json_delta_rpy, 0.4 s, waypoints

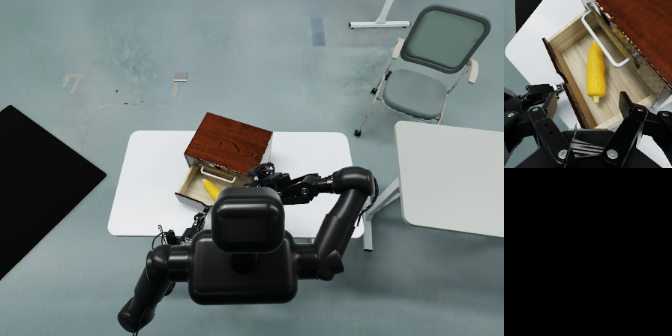R 321 26 225, 31 63 -72, 60 -71 -36, 78. L 292 176 64, 90 -36 -25, 23 -9 97, 0. Camera -156 -23 1313, 47 -1 -88, -2 -100 0

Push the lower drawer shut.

{"right": {"position": {"x": 4.5, "y": -54.7, "z": 13.6}, "rotation": {"roll": 0.0, "pitch": -0.1, "yaw": -0.6}, "grip": 0.97}, "left": {"position": {"x": 43.9, "y": -18.1, "z": 2.9}, "rotation": {"roll": -0.3, "pitch": -0.7, "yaw": 0.0}}}
